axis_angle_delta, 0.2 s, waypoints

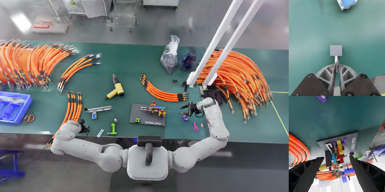R 445 -299 151, 6 73 -68, -96 24 17, 58. L 282 555 20, 23 -7 -97, -25 -97 1, 4. Camera -104 26 1395, 48 0 -88, 3 -100 1

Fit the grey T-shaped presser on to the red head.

right position: 0.0 0.0 0.0; rotation: 0.62 -0.78 0.02 0.1; gripper: 5.9
left position: -0.1 0.0 0.1; rotation: 0.46 0.24 0.85 0.1; gripper: 0.0
